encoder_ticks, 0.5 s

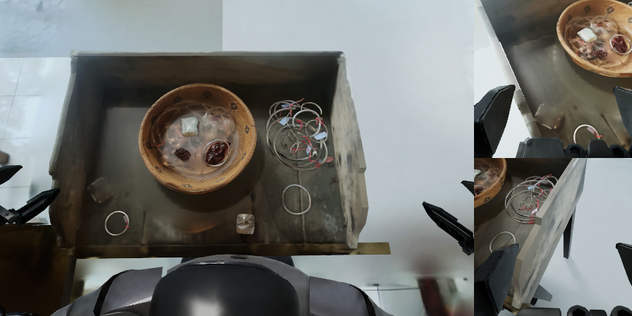R joints 35 -67 -80 -2 37 51 86, 170 -347 229, 72 41 -56, 46 -88 -6, 81. L joints 40 69 86 -3 -38 50 -85, 164 351 219, 73 -38 -57, -44 -90 3, 81. Camera 74 -1 665, 32 2 -95, 5 -100 0
2448,1281,1143,2021,2469,2633,3022,81,2503,2837,3023,2019,1621,2614,1083,81

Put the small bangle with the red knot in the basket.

2448,1281,1143,2021,2469,2633,3022,81,2573,2718,2992,1793,1652,2615,1160,28
